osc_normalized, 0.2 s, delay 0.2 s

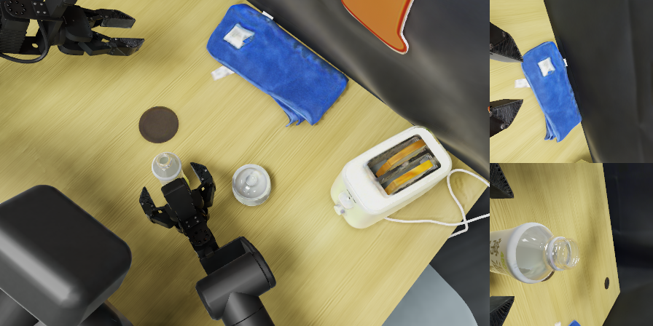R 301 123 124, 29 82 -50, 94 -33 0, 108. L 445 329 290, 73 -33 -60, -42 -91 0, 48. Camera 161 -218 1197, 23 21 -95, 66 -75 0

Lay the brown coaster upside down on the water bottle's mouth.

[-0.038, -0.123, 0.061, 0.000, 0.000, 0.000, -1.00, -0.041, -0.049, -0.182, 0.063, 0.154, 0.005, -0.82]
